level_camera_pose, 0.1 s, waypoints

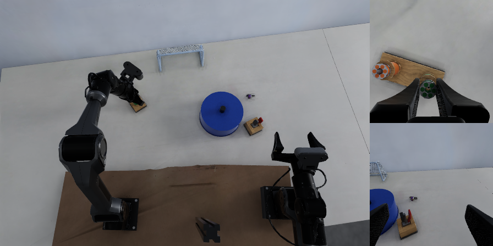R 341 779 221, 1 27 96, 100 1 -1, 100. L -212 901 433, 20 95 25, 78 1 -63, 22. Camera 991, -1 95 33, 100 1 0
R585695305501527596600501499100 L447725358520595525578501437022

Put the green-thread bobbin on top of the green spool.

L447728358520595525578500437012
